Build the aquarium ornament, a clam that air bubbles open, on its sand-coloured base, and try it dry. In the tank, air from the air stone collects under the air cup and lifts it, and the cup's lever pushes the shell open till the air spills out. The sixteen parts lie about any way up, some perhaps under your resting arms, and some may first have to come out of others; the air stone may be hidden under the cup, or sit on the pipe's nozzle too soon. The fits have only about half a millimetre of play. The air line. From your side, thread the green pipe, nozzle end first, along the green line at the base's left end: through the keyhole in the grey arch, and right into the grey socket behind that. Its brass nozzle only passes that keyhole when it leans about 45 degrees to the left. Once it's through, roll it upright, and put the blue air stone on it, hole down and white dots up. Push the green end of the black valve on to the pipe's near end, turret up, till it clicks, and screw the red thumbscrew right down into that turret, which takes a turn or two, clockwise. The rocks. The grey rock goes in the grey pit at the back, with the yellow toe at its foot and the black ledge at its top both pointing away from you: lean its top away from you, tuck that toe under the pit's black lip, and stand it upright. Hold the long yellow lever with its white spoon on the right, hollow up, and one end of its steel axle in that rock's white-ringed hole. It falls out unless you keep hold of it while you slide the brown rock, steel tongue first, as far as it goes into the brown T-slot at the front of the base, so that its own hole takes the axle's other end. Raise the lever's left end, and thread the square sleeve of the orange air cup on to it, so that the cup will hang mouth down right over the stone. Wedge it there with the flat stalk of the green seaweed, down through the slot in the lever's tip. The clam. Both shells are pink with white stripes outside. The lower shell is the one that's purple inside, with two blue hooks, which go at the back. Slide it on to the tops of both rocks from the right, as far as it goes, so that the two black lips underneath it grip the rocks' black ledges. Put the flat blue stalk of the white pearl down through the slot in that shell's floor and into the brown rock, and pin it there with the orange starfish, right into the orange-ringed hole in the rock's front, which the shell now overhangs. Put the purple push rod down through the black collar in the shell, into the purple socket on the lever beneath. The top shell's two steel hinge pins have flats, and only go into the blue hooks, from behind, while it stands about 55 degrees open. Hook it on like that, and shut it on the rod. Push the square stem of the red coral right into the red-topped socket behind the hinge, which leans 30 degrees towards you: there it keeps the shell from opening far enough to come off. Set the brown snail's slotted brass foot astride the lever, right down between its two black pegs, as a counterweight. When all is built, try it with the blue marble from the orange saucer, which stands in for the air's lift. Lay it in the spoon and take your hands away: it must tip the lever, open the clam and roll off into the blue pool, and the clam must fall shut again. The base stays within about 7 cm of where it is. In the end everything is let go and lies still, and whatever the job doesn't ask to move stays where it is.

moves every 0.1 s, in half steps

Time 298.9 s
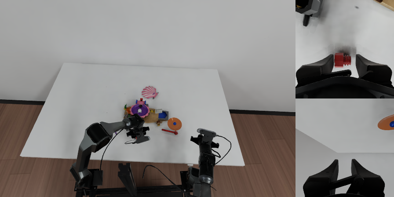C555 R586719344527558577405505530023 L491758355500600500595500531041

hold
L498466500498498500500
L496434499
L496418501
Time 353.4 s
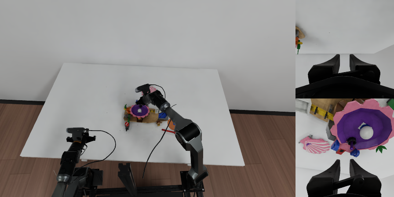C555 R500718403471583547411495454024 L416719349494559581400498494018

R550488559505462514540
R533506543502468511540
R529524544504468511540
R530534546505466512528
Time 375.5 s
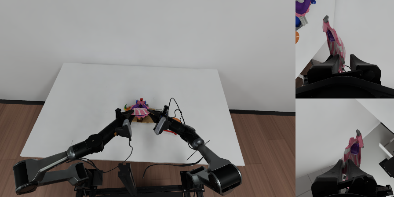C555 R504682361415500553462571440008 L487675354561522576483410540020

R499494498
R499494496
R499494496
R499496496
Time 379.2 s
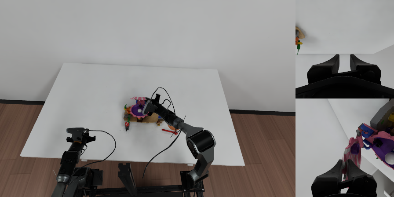C555 R503712400445532577464573443008 L416719349494559581400498494020

R502500499502502499493
R503502497
R505504497504504499493
R509508496502506500493
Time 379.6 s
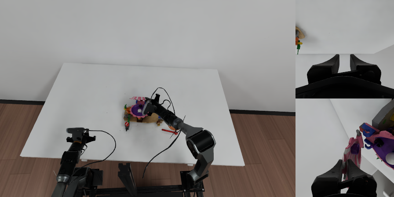C555 R503711400445531578464575445008 L416719349494559581400498494020

R512510495502508500493
R512512493502508500493
R510512492502506499493
R510510492502506499493
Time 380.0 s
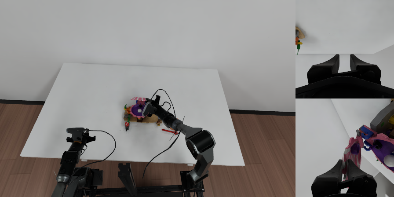C555 R504713399447530580463576447008 L416719349494559581400498494020

R509510496
R509512498
R509514498
R507516497
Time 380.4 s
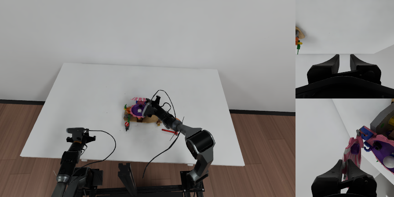C555 R504713399448528581463577449008 L416719349494559581400498494020

R502514499
R500512498
R496508499
R496506499
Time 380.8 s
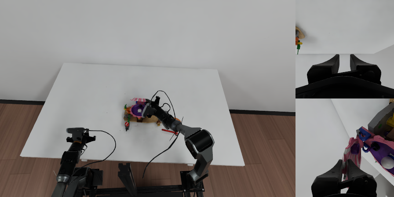C555 R503714399448529581463577448008 L416719349494559581400498494020

R494506501
R494504501
R491502502
R490502500
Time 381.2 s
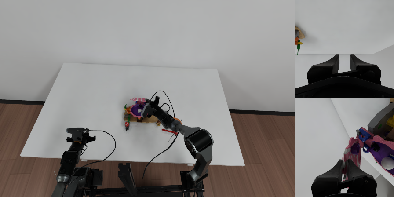C555 R503714399449529581462577449008 L416719349494559581400498494020

R498502500
R504502499
R507502497
R509502496
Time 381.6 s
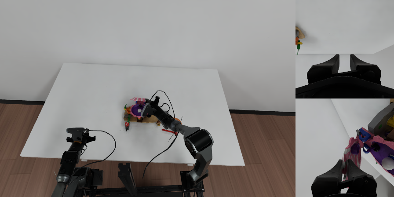C555 R503714399449529581462577449008 L416719349494559581400498494020

R511502496
R514502495
R510502492
R504502491
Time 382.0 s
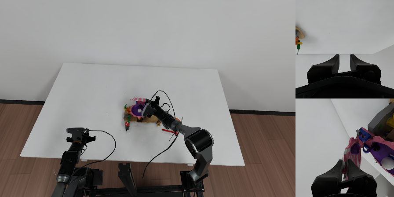C555 R503714399449529581462577448008 L416719349494559581400498494020

R502502490
R500502490
R501502488
R503502486
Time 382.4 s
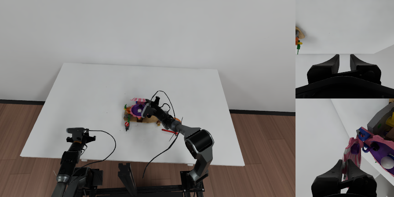C555 R503714399449529581462577449008 L416719349494559581400498494020

R503504486
R503504486
R503504486
R504502484
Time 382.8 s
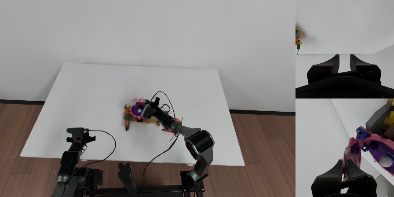C555 R503714397449529581462577449008 L416719349494559581400498494020

R503502486
R504504491
R504504493
R504504493
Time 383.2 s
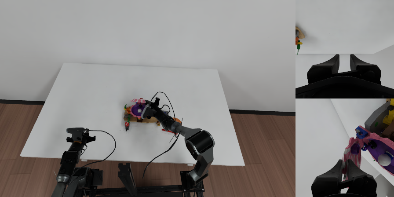C555 R503714397449529581462577449008 L416719349494559581400498494020

R504502493
R503502495
R502502499
hold
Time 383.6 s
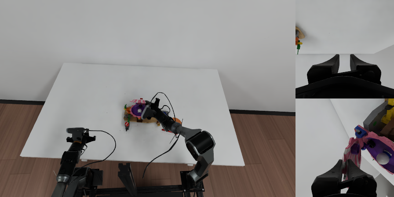C555 R503714396449529581462577448008 L416719349494559581400498494020

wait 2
R499502494
R499502487
R501502488
R501502494
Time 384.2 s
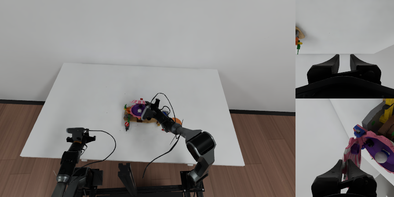C555 R503714394449529581462577448008 L416719349494559581400498494020

hold
hold
hold
R501504496504500499493
R501504494509502498493
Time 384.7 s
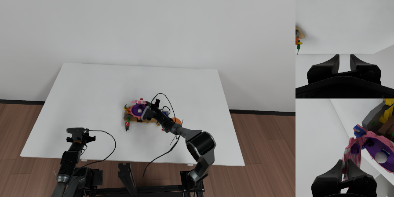C555 R503714394449528581462577449008 L416719349494559581400498494020

R500508490517502498493
R500510490521502497493
R499512487523500497493
R498512489523500497493
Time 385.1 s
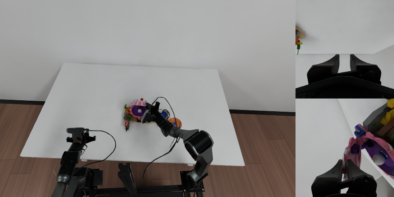C555 R503715392450521584463582457008 L416719349494559581400498494020

R498514489525500498493
R498514489526500496493
R499510494517500498493
R499504498509500498493
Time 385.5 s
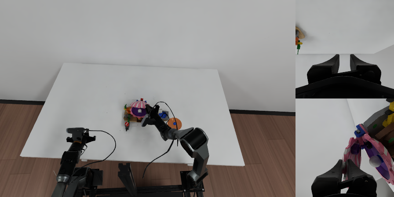C555 R503717391450511586464588468008 L416719349494559581400498494020

hold
hold
hold
hold
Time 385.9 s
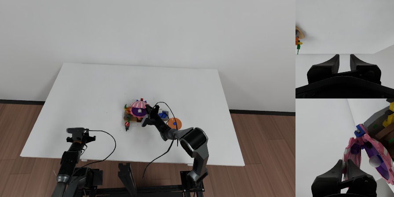C555 R503717390450510586464588469008 L416719349494559581400498494020

R500502502502500500514
R500502502502500500513
R500500502500500500509
R500504500
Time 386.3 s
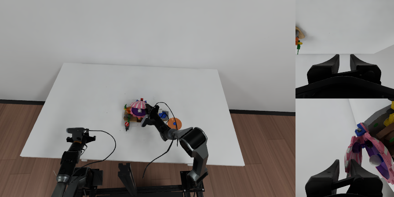C555 R503717390450509586464588470019 L416719349494559581400498494020

R500504500
R500504500
hold
hold
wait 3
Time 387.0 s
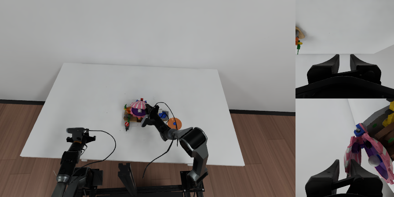C555 R503717390450510586464588469019 L416719349494559581400498494020

hold
R499504498
R497508493
R499516487
R501522486
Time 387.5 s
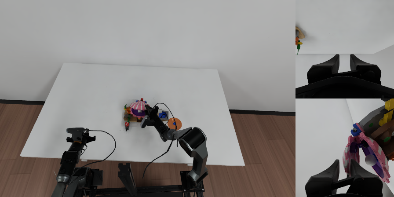C555 R502719389449511586465588468019 L416719349494559581400498494020

R501522486
R503518488
R502514490
R502512492
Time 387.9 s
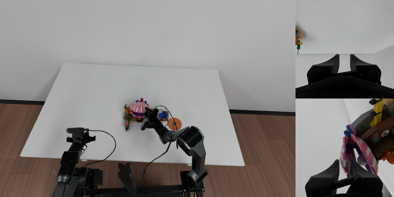C555 R502723387450511586465588468019 L416719349494559581400498494020

R502512492
R502514492
R503510495
R503504497
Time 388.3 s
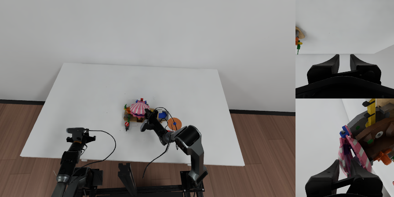C555 R502725386450511586465588468019 L416719349494559581400498494020

hold
R502498499
hold
R502498499
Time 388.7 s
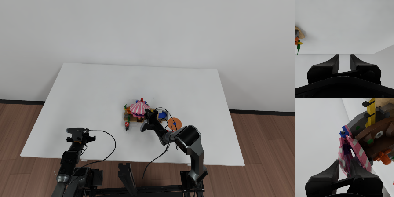C555 R502725386450511586465588468019 L416719349494559581400498494020

hold
hold
hold
hold
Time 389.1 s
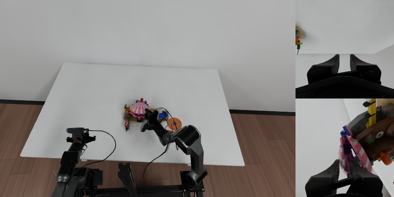C555 R502725386450510586465588469019 L416719349494559581400498494020

R520496468496500501500
R540492435492498500500
R568486440466514523500
R585478462441530548500
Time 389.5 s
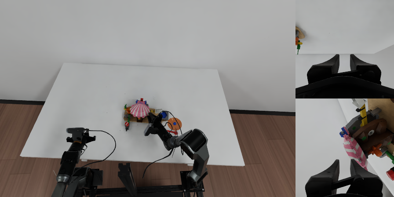C555 R509723378452516586458583462019 L416719349494559581400498494020

R593494479421546566500
R597516482411554574500
R593536479408558577500
R588542474409560579500
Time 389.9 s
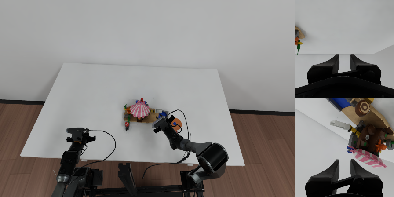C555 R525724375468540586419536453019 L416719349494559581400498494020

R583544470413564580500
R577540469416568579500
R569536469420572578500
R561532467424572577500
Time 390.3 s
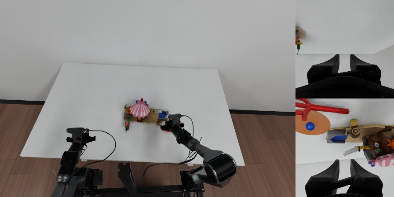C555 R539731370478565572403480488019 L416719349494559581400498494020

R551530469429572576500
R544528469431572574500
R542526469432572572500
R540528468432570572500
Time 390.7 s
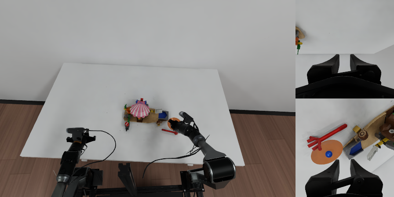C555 R548736366476580555425449542019 L416719349494559581400498494020

R534528469432570572500
R530528468431570574500
R527526471431570574500
R525526473433570577500
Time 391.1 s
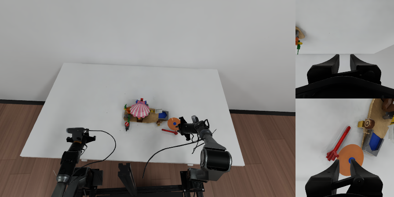C555 R555741362465586539468451581019 L416719349494559581400498494020

R520524476435566577500
R517522479437564578500
R512516484444556571500
R509510490451548567500
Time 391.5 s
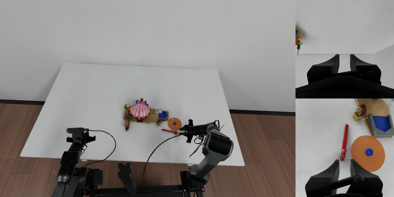C555 R560747359443578526524485596019 L416719349494559581400498494020

R490518498469528546500
R474528504485512529500
R474518504496502516500
R481506502500498508500
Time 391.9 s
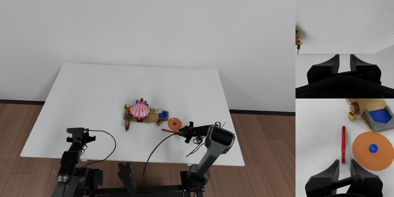C555 R558752360435572525535500594019 L416719349494559581400498494020

R488498497501496506500
R491496496501496504500
R491496496501496504500
R493494496501496504500
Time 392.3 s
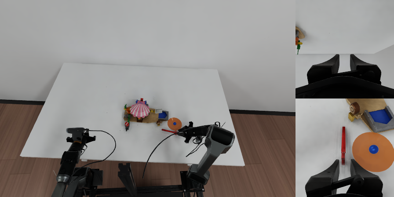C555 R558752360435572525535500594019 L416719349494559581400498494020

R493494496
R493494494
R493496496
R497498497
